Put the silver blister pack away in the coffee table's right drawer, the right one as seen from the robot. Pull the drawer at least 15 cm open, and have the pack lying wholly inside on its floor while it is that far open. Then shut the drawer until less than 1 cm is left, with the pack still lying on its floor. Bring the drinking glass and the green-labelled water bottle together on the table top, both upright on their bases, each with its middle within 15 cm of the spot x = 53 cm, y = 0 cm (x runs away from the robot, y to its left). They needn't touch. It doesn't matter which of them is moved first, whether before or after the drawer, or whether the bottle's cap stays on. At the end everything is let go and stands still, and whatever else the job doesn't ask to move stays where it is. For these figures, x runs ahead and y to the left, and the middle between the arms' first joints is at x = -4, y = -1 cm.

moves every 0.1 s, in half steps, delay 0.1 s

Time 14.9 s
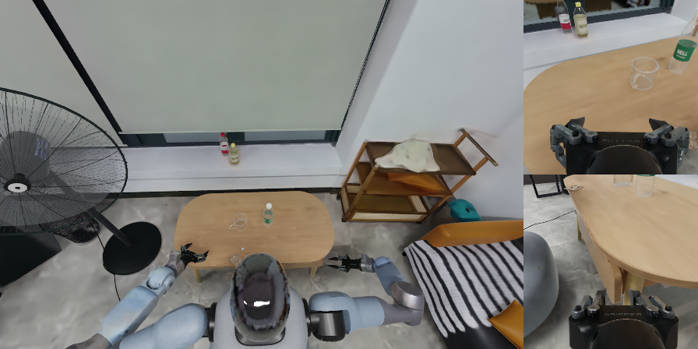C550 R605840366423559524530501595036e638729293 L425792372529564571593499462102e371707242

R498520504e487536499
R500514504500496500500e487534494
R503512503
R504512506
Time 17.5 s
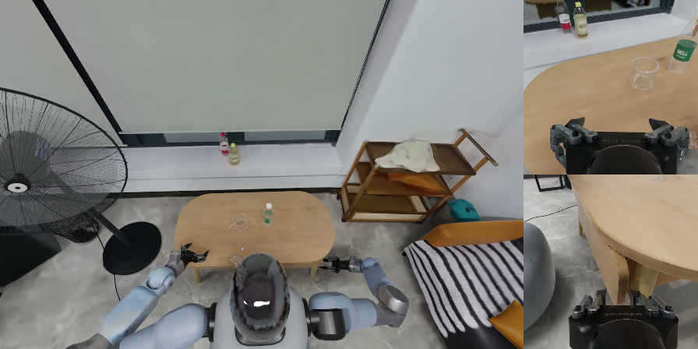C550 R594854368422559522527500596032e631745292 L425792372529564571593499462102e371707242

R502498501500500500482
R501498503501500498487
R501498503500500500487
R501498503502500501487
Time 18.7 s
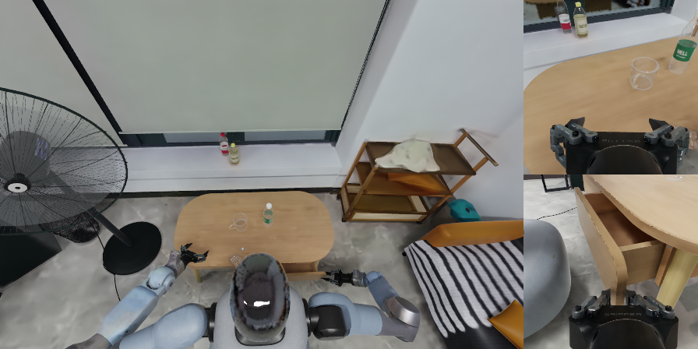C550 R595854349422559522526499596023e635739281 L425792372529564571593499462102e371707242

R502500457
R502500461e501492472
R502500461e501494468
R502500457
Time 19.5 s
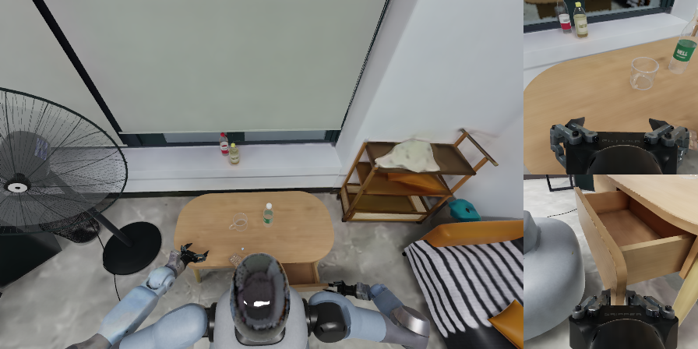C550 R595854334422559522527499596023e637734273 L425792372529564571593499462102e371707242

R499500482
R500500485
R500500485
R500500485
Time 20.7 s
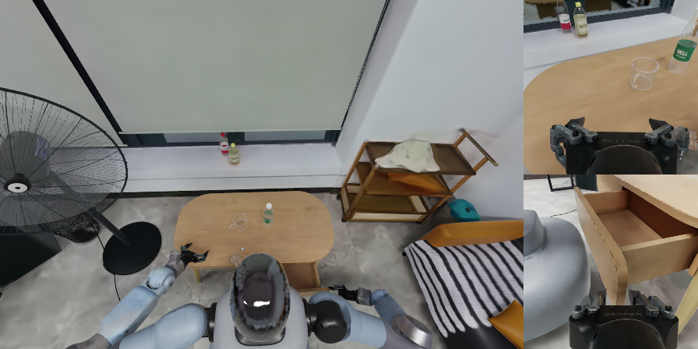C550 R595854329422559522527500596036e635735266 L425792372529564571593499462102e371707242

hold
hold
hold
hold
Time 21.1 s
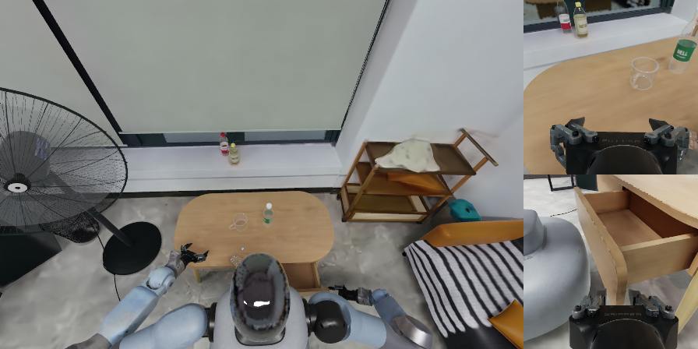C550 R596854329422559522527499596036e636733266 L425792372529564571593499462102e371707242

hold
R507466499
R515432500
R513404506498504495500
R498392504496510489500e536326547
R467406496492510488507e505386454
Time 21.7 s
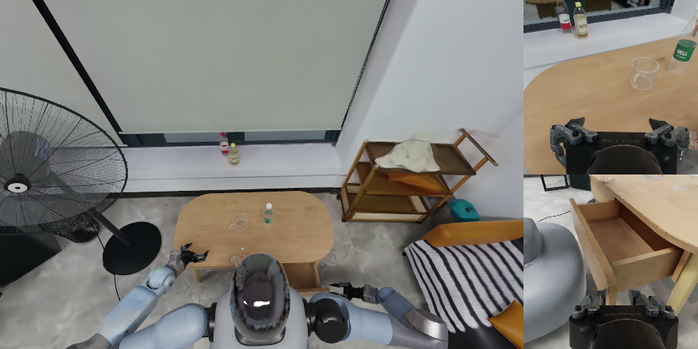C550 R600840331425561525530498595036e641717268 L425792372529564571593499462102e371707242

R445412502490516487507e480438377
R430422515495514487507e477460385
R423436521496508489500e481470424
R413462523499504497500
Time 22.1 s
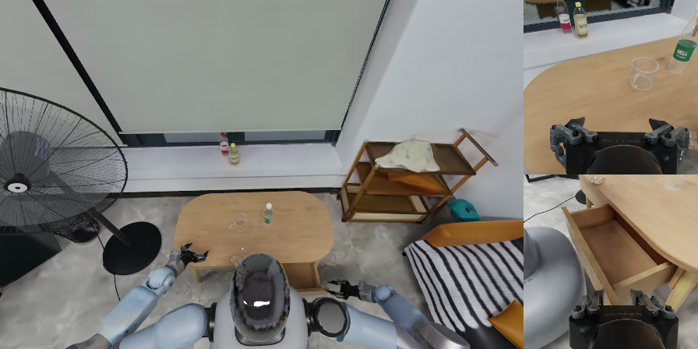C550 R592828331433569528539501592043e640705257 L425792372529564571593499462102e371707242

R418486518499504497500
R422490514
R420490513498502499500
R423492516497504497506
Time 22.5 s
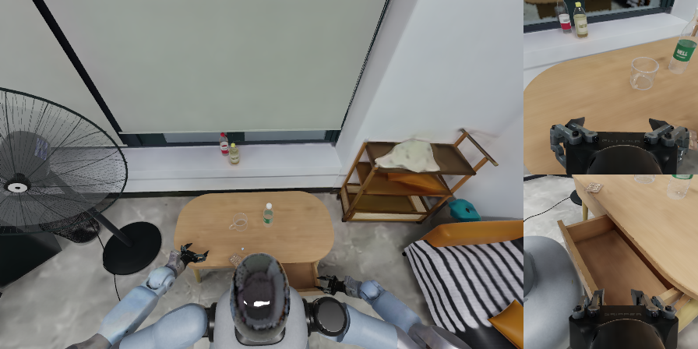C550 R577825335436571529542501591044e639704255 L425792372529564571593499462102e371707242

R418488516499504497506
R418488516499502497507
R420488517499502497500
R420488517499502497500
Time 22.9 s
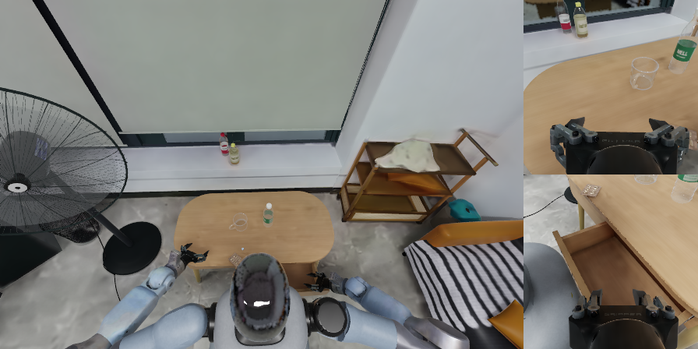C550 R562824339440574530545500589051e641704262 L425792372529564571593499462102e371707242

R422490514496502498500
R422490514496502498505e511488603
R424490514497502497505e500468653
R424490513497502497505
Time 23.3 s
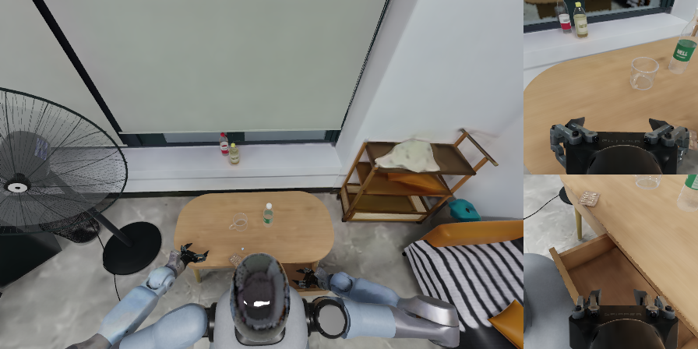C550 R548823343443576531549501587055e642702281 L425792372529564571593499462102e371707242

R422492507497502497500
R425496502495502496500
R421492505497500497500
R424492508497502497505
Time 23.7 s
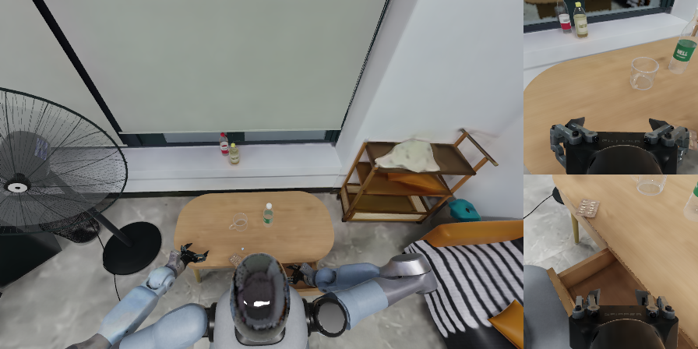C550 R533822347447578532552501586058e636698314 L425792372529564571593499462102e371707242

R424494508497502497505
R424494508497502497505
R425492511497502497500
R425492511497502497500
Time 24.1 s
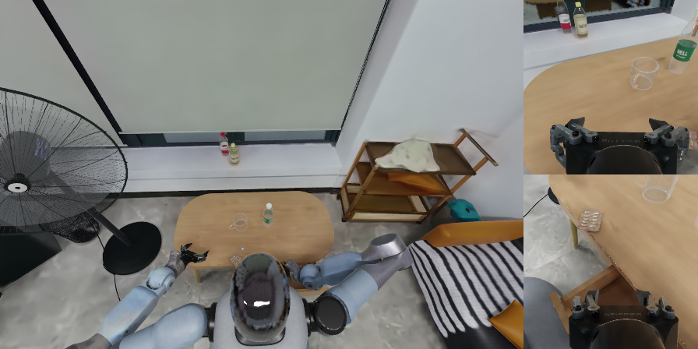C550 R519821350450581532554501584063e626702333 L425792372529564571593499462102e371707242

R426492513497502497500
R427494512497504497505
R429494517499504497505
R428494514499502497505
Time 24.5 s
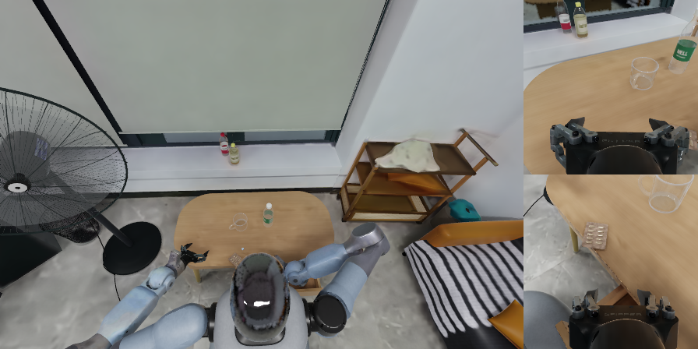C550 R504819353454583531557501582066e613707347 L425792372529564571593499462103e371707242

R429494517500504496500e414506561
R427494516497504497500e409500558
R429492521499502497500
R458494521
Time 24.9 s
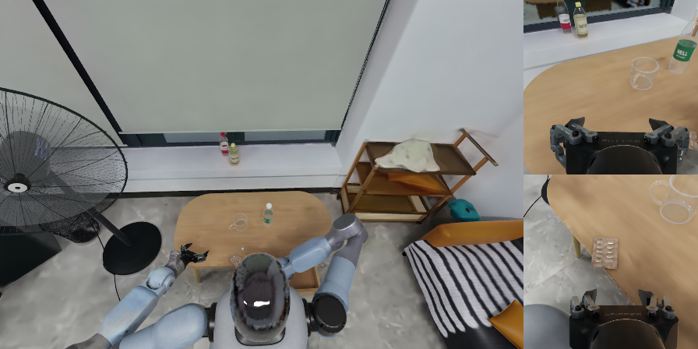C550 R490818355457585531559501580069e597710358 L425792372529564571593499462103e371707242

R464496512501502498505
R464500508498504495505e440490526
R457496509e436484526
R474494515
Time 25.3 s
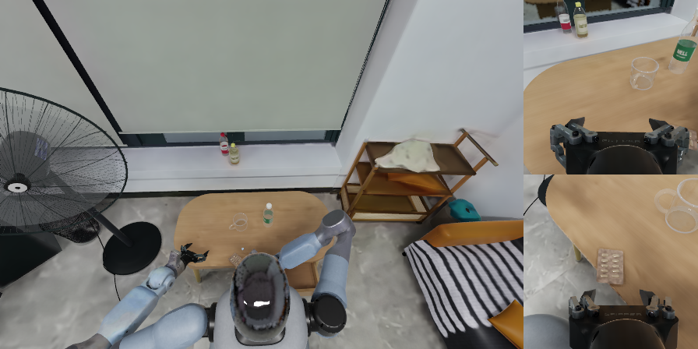C550 R481818357459586531561501579073e587710362 L425792372529564571593499462103e371707242

R482496512501502498500
R481498509
R480498506
R486500502499502497500e473490508
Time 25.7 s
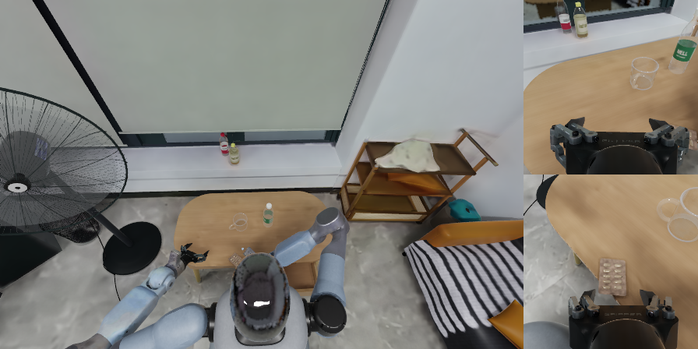C550 R477817359459586531562500579073e581709365 L425792372529564571593499462103e371707242

R487500501e474488508
R488496508
R490498507
R489498506
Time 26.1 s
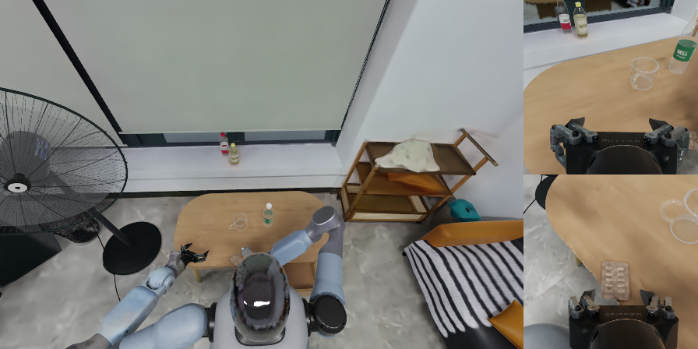C550 R474817359461586531562500578073e577708366 L425792372529564571593499462103e371707242

R491498505
R497500503
hold
hold
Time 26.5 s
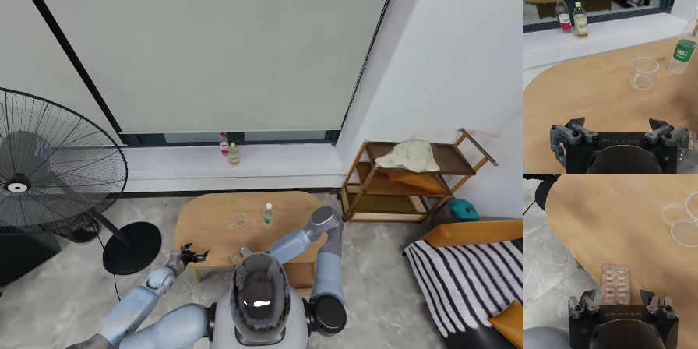C550 R473817360461586531562500578073e576708366 L425792372529564571593499462103e371707242

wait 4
R491520505
R484540512500502500500
R484544511
R489536510
R490528509
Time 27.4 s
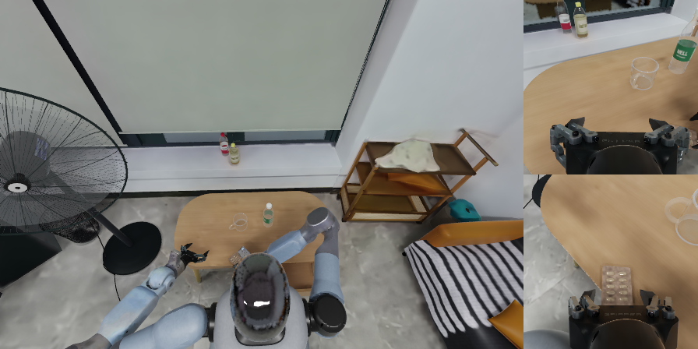C550 R470823362461587532563500578073e572712366 L425792372529564571593499462103e371707242

R492524508
R490522507
R490522507
R494514504500500500472
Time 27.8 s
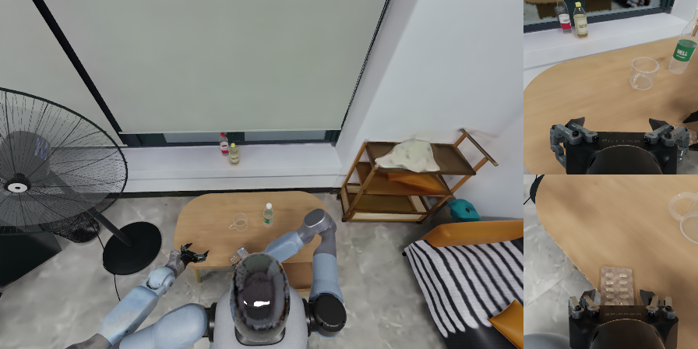C550 R468828364461587532563500578073e570715366 L425792372529564571593499462103e371707242

R499506502500500500472
R498502499500500500480
R499502497500500500491
R501502498498500499491
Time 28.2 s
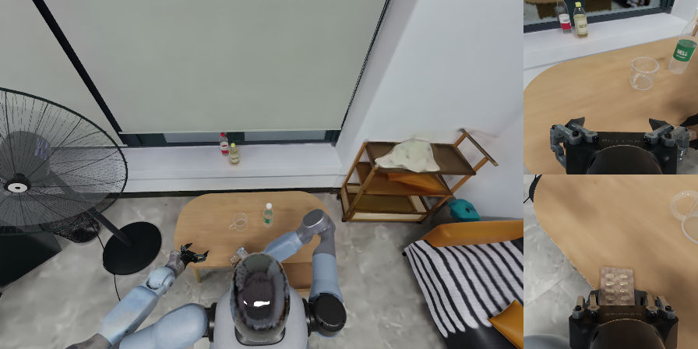C550 R468829364461587532563500578054e569716366 L425792372529564571593499462103e371707242

R501502498498500499491
R501486498
R501470498
R498456504
R498456504
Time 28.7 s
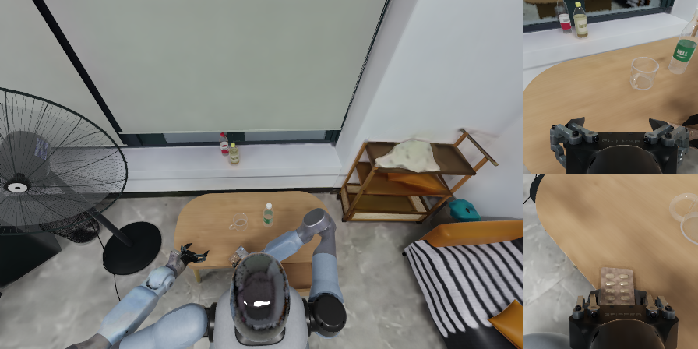C550 R468826364462587531563500578054e570714367 L425792372529564571593499462103e371707242

R499472502
R497488501
R500498500
hold
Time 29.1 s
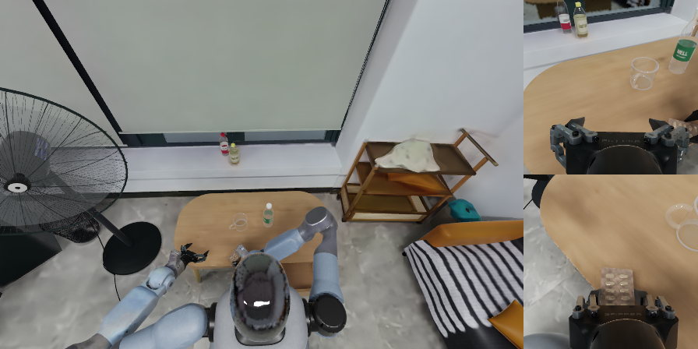C550 R468821364462587531563500578055e572711367 L425792372529564571593499462103e371707242

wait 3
R528498501
R555500500
R570504496
R569502491
R571502492
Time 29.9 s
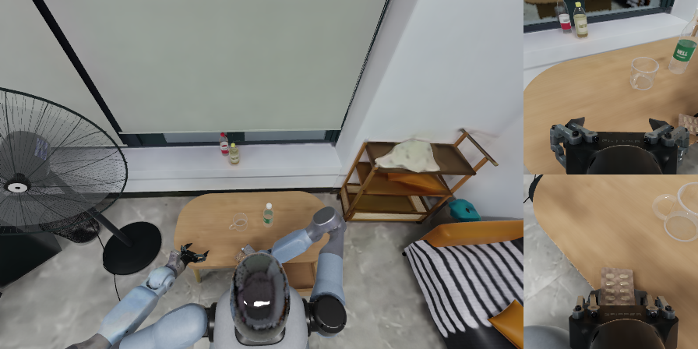C550 R478821364462587531563500578055e580708365 L425792372529564571593499462103e371707242

R570502494
R570504494
R570504494
R570502494
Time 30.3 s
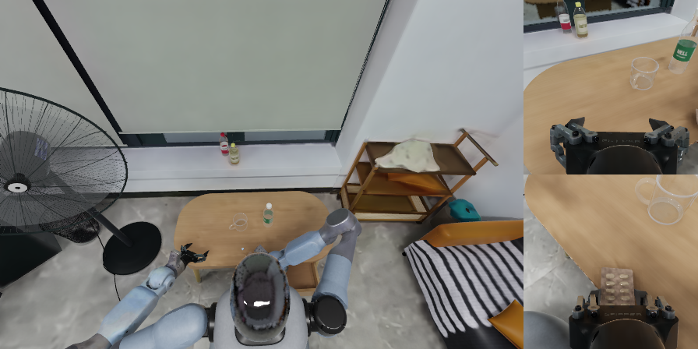C550 R493822363462587531563500578055e593704360 L425792372529564571593499462103e371707242

R570502494
R569502491
R569504487
R564504484500508500490
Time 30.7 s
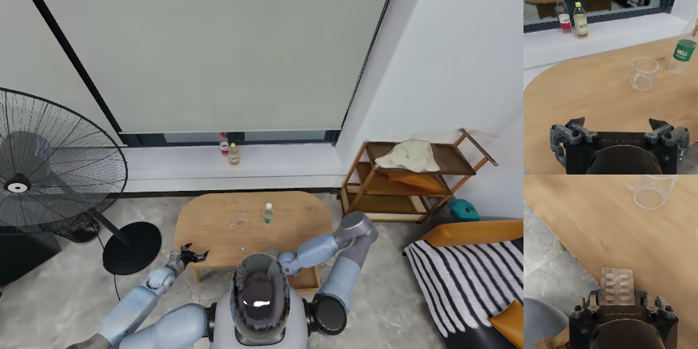C550 R507822362462587531563500578055e605700353 L425792372529564571593499462103e371707242

R563504482500518500490
R560502474499528502490
R561506466497534501490
R560508459497536501490
